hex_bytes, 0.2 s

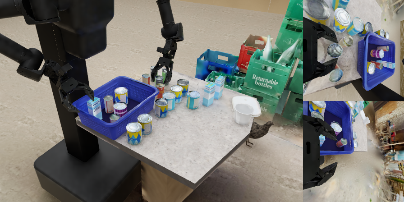R -295 711 967, 68 64 -36, -57 14 -81, 90. L 45 805 1360, -32 81 -49, -83 0 55, 69. Camera 865, 0 57 82, 100 0 0

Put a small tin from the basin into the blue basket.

8008008008008008000C67FE7FC80280B8007FDB0D
